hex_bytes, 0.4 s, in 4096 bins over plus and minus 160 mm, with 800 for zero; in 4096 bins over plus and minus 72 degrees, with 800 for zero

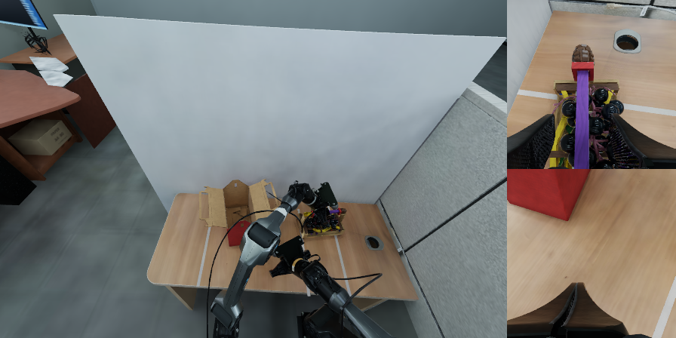R 133 812 300, -27 81 51, 89 0 47, 0. L 342 772 489, 68 73 7, 10 0 -99, 49. Camera 924, 2 72 69, 100 -3 0

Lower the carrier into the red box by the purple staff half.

800800800800800800FFF8017F88908008008007F1
